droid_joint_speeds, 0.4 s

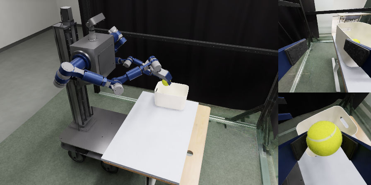R joints -34 119 67 -51 21 79 -25, 495 167 239, 24 53 -81, 90 -44 -2, 62. L joints -45 -89 108 -145 33 33 -20, 398 398 167, 95 0 -32, -1 -100 -4, 86. Camera 785 -1242 1112, -28 78 -56, 94 34 0

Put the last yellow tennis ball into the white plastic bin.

[0.06, 0.13, -0.04, 0.05, -0.08, -0.01, 0.08, 0.76, 0.00, 0.00, 0.00, 0.00, 0.00, 0.00, 0.00, 0.00]
